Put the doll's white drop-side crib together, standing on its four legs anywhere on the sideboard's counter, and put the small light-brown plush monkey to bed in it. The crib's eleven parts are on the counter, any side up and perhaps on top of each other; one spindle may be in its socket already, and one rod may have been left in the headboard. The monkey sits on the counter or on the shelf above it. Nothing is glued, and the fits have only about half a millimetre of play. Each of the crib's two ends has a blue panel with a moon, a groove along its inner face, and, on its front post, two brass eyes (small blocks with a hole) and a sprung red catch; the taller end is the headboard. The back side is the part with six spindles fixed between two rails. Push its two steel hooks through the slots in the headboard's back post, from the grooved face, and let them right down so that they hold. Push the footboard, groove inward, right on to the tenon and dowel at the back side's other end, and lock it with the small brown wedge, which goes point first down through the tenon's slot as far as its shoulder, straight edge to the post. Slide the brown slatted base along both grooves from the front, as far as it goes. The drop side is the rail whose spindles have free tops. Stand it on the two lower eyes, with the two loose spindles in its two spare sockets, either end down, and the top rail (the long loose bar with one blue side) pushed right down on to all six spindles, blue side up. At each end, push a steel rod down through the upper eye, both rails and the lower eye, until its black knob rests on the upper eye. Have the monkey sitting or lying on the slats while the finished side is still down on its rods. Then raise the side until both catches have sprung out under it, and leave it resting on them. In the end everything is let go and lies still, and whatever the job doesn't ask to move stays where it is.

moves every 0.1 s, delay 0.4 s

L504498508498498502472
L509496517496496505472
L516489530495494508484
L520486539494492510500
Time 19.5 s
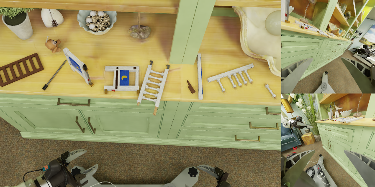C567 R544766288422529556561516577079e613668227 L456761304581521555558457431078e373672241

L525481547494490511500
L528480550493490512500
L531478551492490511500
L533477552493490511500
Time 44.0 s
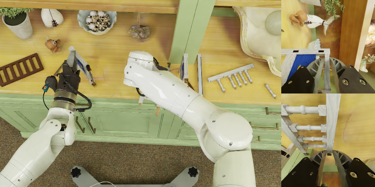C567 R509749391518582554402507521014e555678298 L446723390518502598500400502012e392703253

R488466486514483483490e508479503 L531489498501522501490
R487470487513483483490e506478503 L526491500501519501490
R488471490513483482490 L522491501501515501490
R487475492513483482490 L517492501501511501490
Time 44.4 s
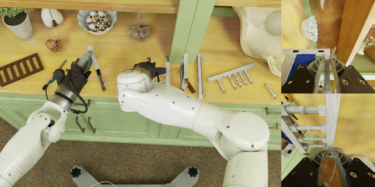C567 R506735384520567571404529501014e562673298 L462719387551501586500400502012e390699256

R487478492513483483490 L514494500501509500490
R487482495513483483490 L510497500501506500490
R487486497513483483490 L507497501501504501490
R487491499513483483490 L504497501
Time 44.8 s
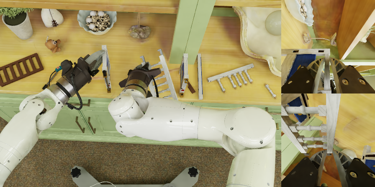C567 R501725379516548586416553486014e564667298 L471717386570501571501400501012e391697262

R488494500513483483490 L501498502
R489499503513484483490
R488502505513484482490
R490508509513484482490
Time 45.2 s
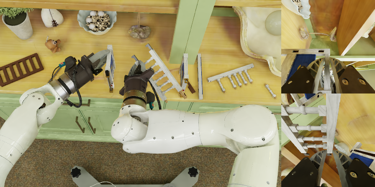C567 R495720378502529596437575479014e565664299 L474716386575501566501400501012e393697265

R492510511513483483490
R494516514513484483490
R495518517513484482490
R497522517511486484490e490511502
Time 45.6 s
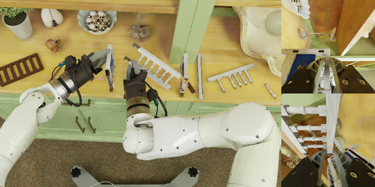C567 R490722379484513598463591481014e563662300 L474716386575501566501400501012e393697265

R500523517510488487490e490516500
R500520513507492491490
R499514511506494493490
R494506507504496496490
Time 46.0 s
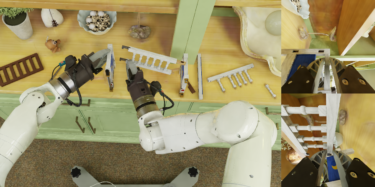C567 R488730385464504593489599492014e559663301 L474716386575501566501400500012e393697265

R492503504502498498490
R492499501
R496498500
R498496501
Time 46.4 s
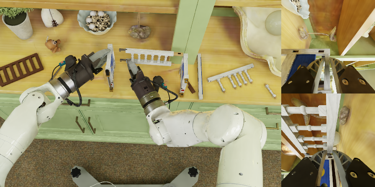C567 R488738389456501590500600499014e555668301 L474716386575501566501400500012e393697265

R497496501
R497496501
R498496501
R499497501
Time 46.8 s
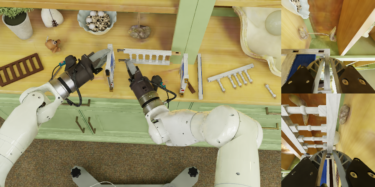C567 R486738389455501589500600499014e554669301 L474716386575501566501400500012e393697265

R499497501
R499497501
hold
hold
hold
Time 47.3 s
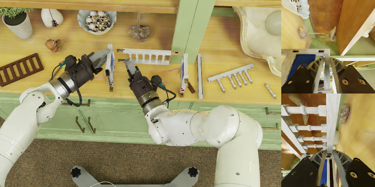C567 R486738389455501589500600499014e554669301 L474716386575501566501400500012e393697265

hold
L504500500
L508500500499501500490
L508499499
L505497499
L503498499
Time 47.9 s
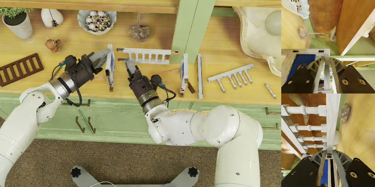C567 R486737390455500589500600500014e554669301 L475716386575501566502400500012e393697266

L503499499
L504499500
L505499499
L506498499
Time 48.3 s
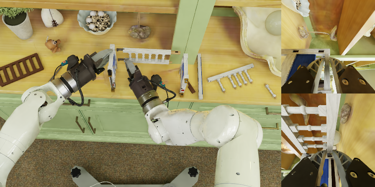C567 R486737390455500589500600500014e554669301 L476716386575502566502400501012e394697266

L505499499
L503500498
L503500499
L503500499
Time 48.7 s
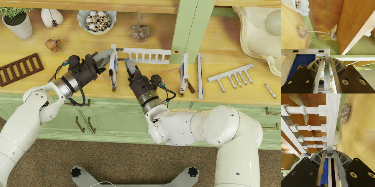C567 R486737390455500589500600500014e554669301 L478716386575502566502400501012e394697266

L503500499
L503500500
L502500499
L502500499
L502500499
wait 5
L499499499
L496499499
L497499499
L498499499
hold
R504501501 L496501501
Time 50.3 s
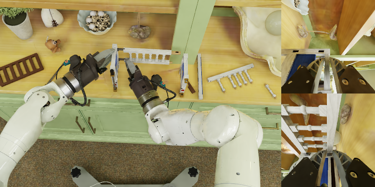C567 R486737390455500589500600500014e554669301 L478716386575502566502400501012e394697266

R504501501 L496501502
R503501501 L496500502
R503501502 L495501503
R503501501 L495501503
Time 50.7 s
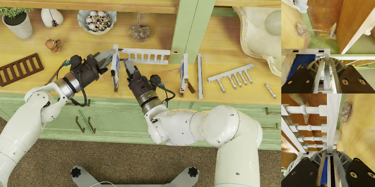C567 R485737389454500589500600500014e554669301 L480716385576502565501400501012e394697266

R502501501 L495501503
R502500501 L495502502
L497501502
L498500502
L498500501
L497500501
L497500501
L497500501
L497500501
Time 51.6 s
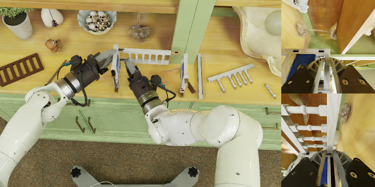C567 R486737389455500589500600500014e554669301 L480716386576502565501400501012e394697266

L497500501
L497500501
L498500501
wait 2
R496500500
R493500500
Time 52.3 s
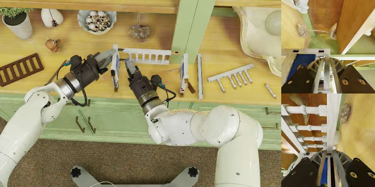C567 R486737389455500589500600500014e553669301 L479716386576502565501400501012e394697266

R491500500
R490500500
R490500500
R491500499500500500490
R494501499
R496501499
R497501499
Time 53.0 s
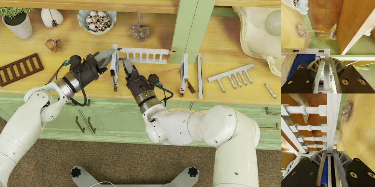C567 R483737390455500589500600500014e552669301 L479716386575502566501400501012e394697266

R498502499
R498505499
R499504499
R499504499
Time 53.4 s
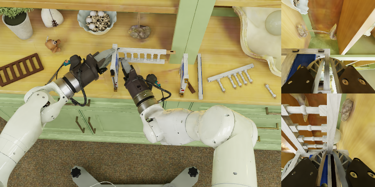C567 R481737390455500589501600500014e551670301 L479716386575502566501400501012e394697266

R500505499
R500505499
R500504499
R500503500
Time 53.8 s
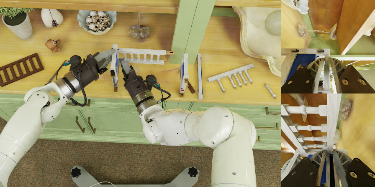C567 R481738390455500589500600500014e551671301 L479716386575502566502400501012e394697266

R500503499
R500503499
R500503499
R500502499
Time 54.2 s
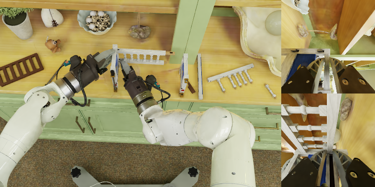C567 R481739390455500589500600500014e550671301 L479716386575502566502400501012e394697266

R500502499
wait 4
R500499500
R500496500
R500492500
R499490500
R499491501
R498492501
R498492501
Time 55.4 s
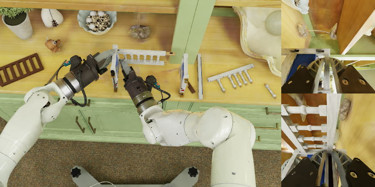C567 R481739390455501589501600499014e551671301 L479716386576502565502400501012e394697266

R498492502
R498492502
R498492502
R498494501
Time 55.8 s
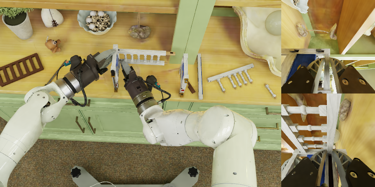C567 R481739389455502589501600498014e551670301 L479716386576502565501400501012e394697266

R499496501
R499497500
R499498500
hold
hold
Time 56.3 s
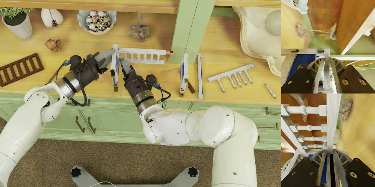C567 R481737390455501589501600499014e551670301 L479715386576502566501400501012e394697266

hold
R499499500
R498499500500499499490
R498500500
hold
R498502500
R498504500
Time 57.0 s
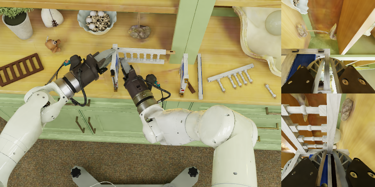C567 R481737390455501589501600500014e551669301 L479716386575502566501400501012e394697266

R499504500
R500505499
R500506499
R500506499
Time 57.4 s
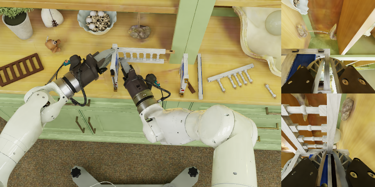C567 R481737390455501589501600500014e551669301 L478716386575502566502400501012e394697266

R500506499
R500505499
R500505498
R500505498
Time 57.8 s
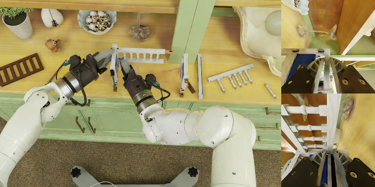C567 R481737390454500589501600501014e550670301 L478716386575502566502400501012e394697266

R500505499
R500505499
R500504499
hold
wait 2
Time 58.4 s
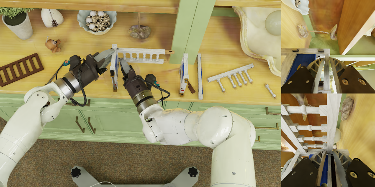C567 R481738390454500589501600500014e550671301 L478716386575502566502400501012e394697266

R500498500
R500495500
R500493500
R499491500
R499492500
R498493501
